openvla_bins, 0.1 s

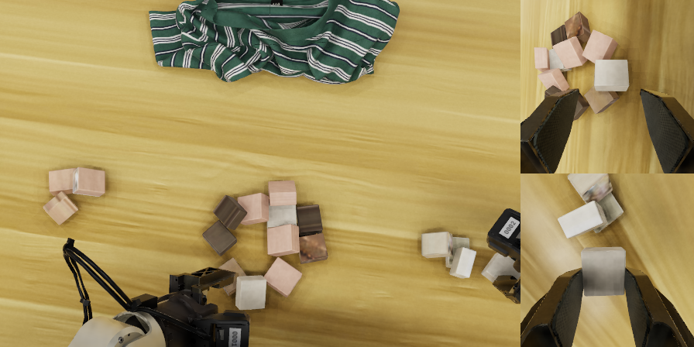R 266 106 725, -20 15 97, 64 -73 24, 29. L -33 134 716, 53 -9 85, -6 99 14, 49. Camera 774, 0 -32 -95

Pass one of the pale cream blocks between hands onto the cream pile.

128 130 133 128 128 128 0 131 128 132 128 128 128 159
